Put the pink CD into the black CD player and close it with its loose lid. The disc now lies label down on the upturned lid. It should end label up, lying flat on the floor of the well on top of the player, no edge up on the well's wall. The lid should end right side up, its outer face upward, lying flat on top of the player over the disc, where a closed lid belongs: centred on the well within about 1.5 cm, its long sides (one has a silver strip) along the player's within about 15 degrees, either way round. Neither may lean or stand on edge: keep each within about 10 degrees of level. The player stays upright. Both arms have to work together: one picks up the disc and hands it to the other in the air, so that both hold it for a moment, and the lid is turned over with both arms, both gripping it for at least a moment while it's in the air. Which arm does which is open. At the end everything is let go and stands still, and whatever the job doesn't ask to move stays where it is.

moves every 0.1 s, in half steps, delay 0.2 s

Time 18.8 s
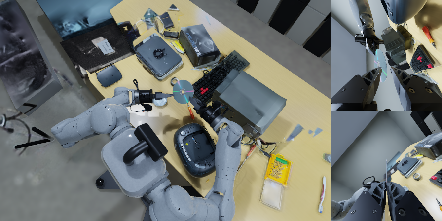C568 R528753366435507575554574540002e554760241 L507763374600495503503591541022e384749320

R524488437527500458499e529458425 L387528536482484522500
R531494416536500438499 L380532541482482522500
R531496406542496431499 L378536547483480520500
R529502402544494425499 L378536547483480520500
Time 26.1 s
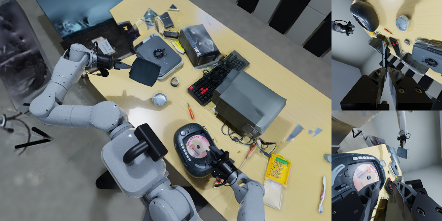C568 R548763308447533578522417551029e556696198 L459748406596526490491563577004e375722338

R469502578479496579500 L605470421540548476497
R470496577480494577500 L606478419540546474497e529522563
R467482587481490583500e534578588 L605492421536544470497e534512572
R459476596477484587500e530572614 L605500424534542468497
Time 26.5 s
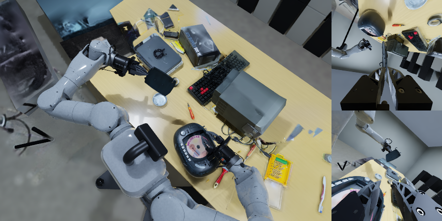C568 R544760324436510576563450559029e570696221 L480740391591518463529534589004e379726348

R449478598479480579500e522568614 L587512439523532475497
R444476599482480571500e511558621 L570520454517524480497
R449484574490486544500e504532592 L546522473510514488497
R460498542495494512500 L528516485505508494497
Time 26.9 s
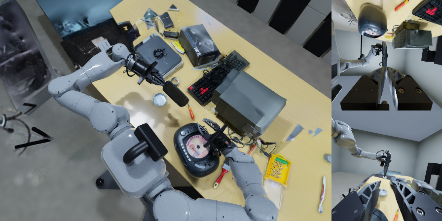C568 R538756339431487571572492569029e574707236 L500741377582511443556506582004e386727362

R485500518 L514508496
R492500506 L504502501
R496502502 L502498504
R496502502
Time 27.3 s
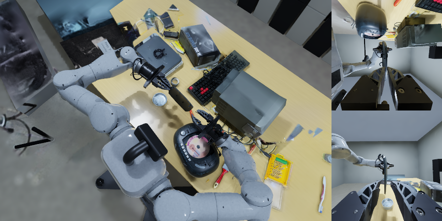C568 R532754347430480569570503572029e575710247 L505744373579510439561500579004e390725368

R497502503
R497502503
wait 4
R490498512503500500500
R479494522
R474492525
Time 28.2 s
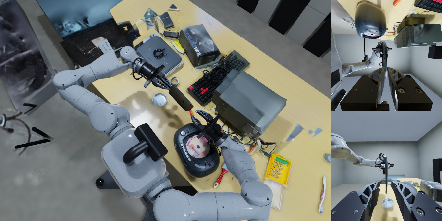C568 R532754348430480569570503572029e575710248 L505744374579509439561500579004e390725368

R475492524501498498500
R482494516501496498471
R490494509501498498471
R498498506500500500484
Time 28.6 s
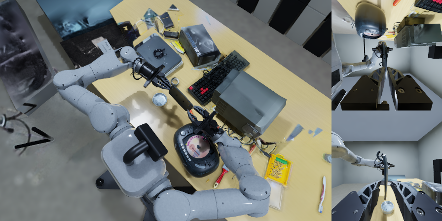C568 R527754352430480568569502572023e574709252 L505744374579509439561500579004e390725369

R499498502500500500495
R498498499500500500495
R498498499500500500495
R498498499
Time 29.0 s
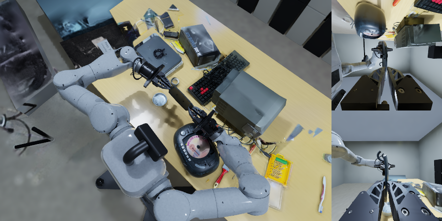C568 R526753353430480568569502572006e574709253 L505744374579509440561500580004e390725369

R498498499
R500498500
R500500500
L498500499500500500527
L498500499500500500527
L500500500500500500519
hold
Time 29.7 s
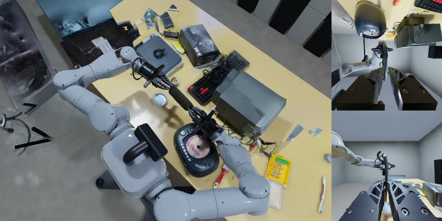C568 R526753353429480568569502572006e574709253 L505744374579509439561500579019e390725368

hold
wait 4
L485498511
L472496521
R510494482505504491495 L454490540
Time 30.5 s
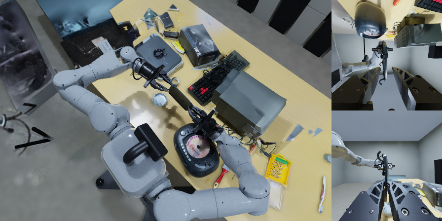C568 R526753353429480568569502572006e574709253 L505743374579509439561500579029e390725368

R519488464511508481495 L441486552
R539484431520518460495 L441480555
R550484406527526442495 L446478549
R558484390536530429495e472490302 L461482538e497484500
